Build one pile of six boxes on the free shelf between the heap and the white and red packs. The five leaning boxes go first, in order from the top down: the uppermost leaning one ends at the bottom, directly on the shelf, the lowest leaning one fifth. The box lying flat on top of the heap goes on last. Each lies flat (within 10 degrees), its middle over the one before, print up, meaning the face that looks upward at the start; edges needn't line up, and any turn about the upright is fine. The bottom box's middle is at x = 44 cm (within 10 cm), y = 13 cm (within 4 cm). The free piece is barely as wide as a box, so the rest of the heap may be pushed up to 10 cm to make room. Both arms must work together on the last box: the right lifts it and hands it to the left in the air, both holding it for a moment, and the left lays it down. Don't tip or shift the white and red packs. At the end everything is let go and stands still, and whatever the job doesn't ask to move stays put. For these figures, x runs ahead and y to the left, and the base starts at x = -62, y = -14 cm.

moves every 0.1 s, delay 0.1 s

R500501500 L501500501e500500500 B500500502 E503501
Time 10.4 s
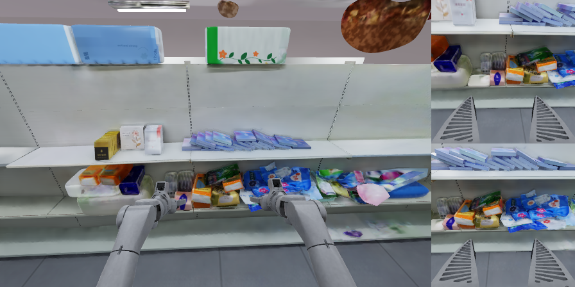C527 R560661414498563577600499503119e553604266 L448663411501565576600498501119e438604263 E500527

L505495503502501498500e498500499
L511489506504501496500e496500497
L517482509507501494500e494500495
L520477510509502492500e493501493
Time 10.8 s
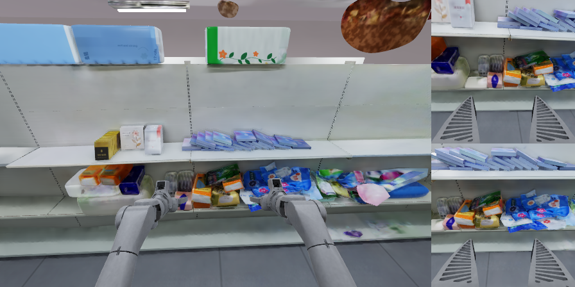C527 R560661414498563577600499503119e553604266 L451660413504562579600494500119e437604262 E500527

L522471510510502490500e491500491
L524466509511501488500e489500491
L524461507512500487500e488500489
L521457505512500485500e487499488
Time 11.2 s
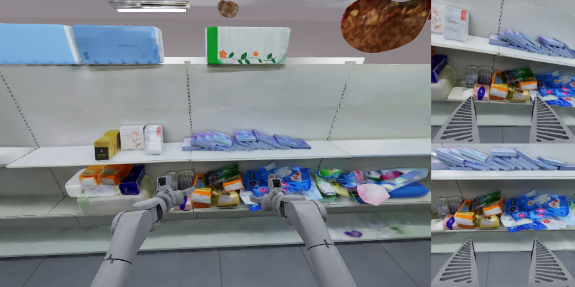C527 R560661414498563577600499503119e553604266 L460647417514548587598478496119e434604259 E500527

L518454502511499483500e486499488
L513453499510498482500e486498487
L508454495510497480500e485498486
L502457493508495478500e484497485
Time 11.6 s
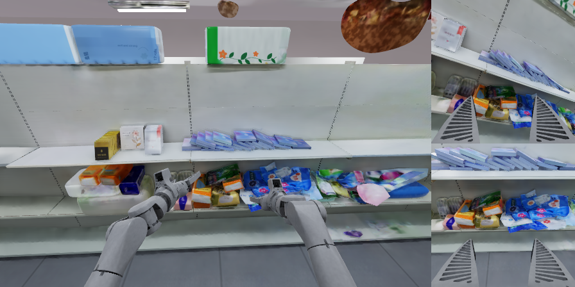C527 R560661414498563577600499503119e553604266 L468628418523529593589455492119e429604254 E500527

L495463491506494477500e484496485
L489468489504493477500e484495486
L483477488502492477500e485495485
L479486487499492476500e485494486
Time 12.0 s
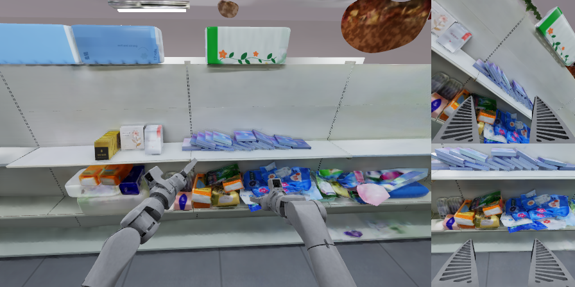C527 R560661414498563577600499503119e553604266 L466613414521513597570428494119e423602248 E500527

L476496486497491476500e485494487
L475505486495491478500e486494487
L474513485493491479500e487494488
L476520484491491480500e488493489
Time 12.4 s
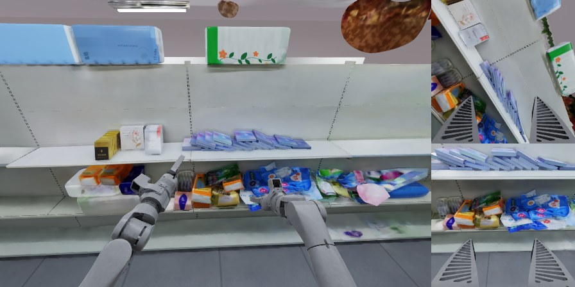C527 R560661414498563577600499503119e553604266 L457611409514512598542409505119e418600243 E500527

L479526484490492482500e488493490
L482529484490493484500e490494492
L485530484491493486500e491494492
L488528484491494488500e493495494
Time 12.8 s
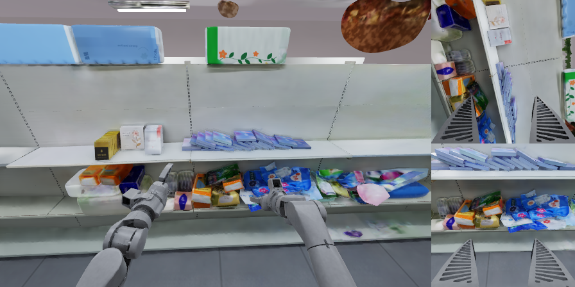C527 R560661414498563577600499503119e553604266 L449621402507521597516403520119e413598239 E500527

L490525486492496491500e494496495
L494519490494497494500e495497496
L495512494496498496500e497498498
L499505497e499499499
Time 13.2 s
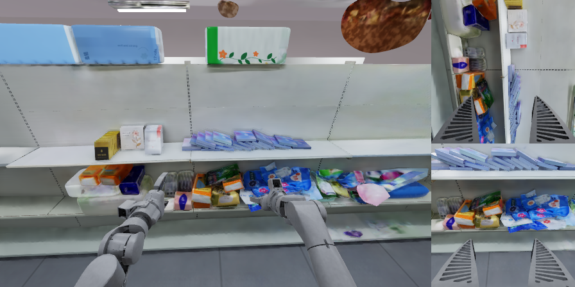C527 R560661414498563577600499503119e553604266 L446630397505530595503405530119e411596238 E500527

L499502499
hold
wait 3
R501498501e502501500
R503491502503500501500e507502496
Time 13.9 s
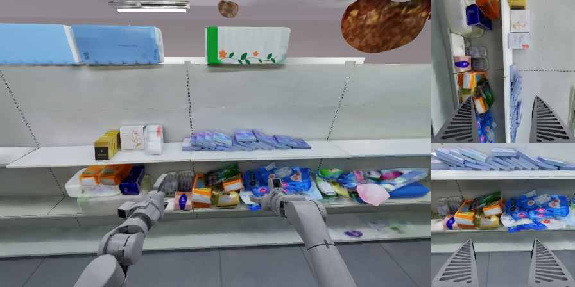C527 R560661414498563577600499503119e554604266 L446631397505531595502405530119e411596237 E500527

R505481503506500501500e515504490
R506473502508500502500e522506485
R504465500510500503500e528505481
R502460497511499504500e532505477
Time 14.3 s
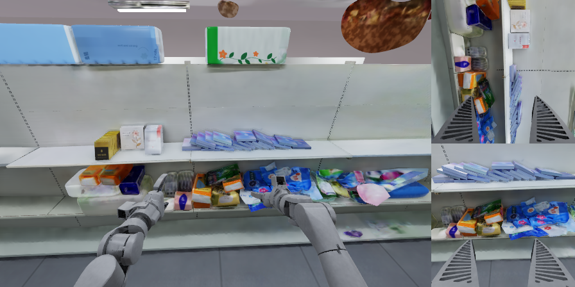C527 R561649415495554584600504503119e562606261 L446631397505531595502405531119e411596237 E500527

R496458491511498505500e536503474
R490458486509498506500e538500473
R484461481507497507500e538497474
R480465477506497507500e537494475
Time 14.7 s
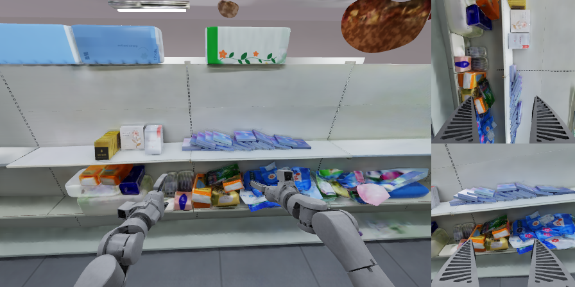C527 R557633412489542590599513506119e574606252 L446631397505531595502405531119e411596237 E500527

R477473474503496508500e534493476
R476480473501496508500e530491480
R480486475500497507500e525491483
R483492479499498505500e519493487
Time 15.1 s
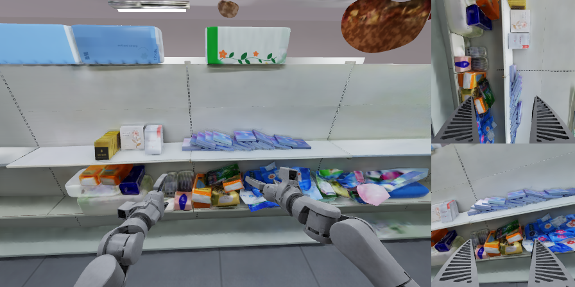C527 R548621402479536591596525512119e586604244 L446631397505531595502405531119e411596237 E500527

R490497487499499503500e512495493
R495500495e505498498
R499502498
R499502499
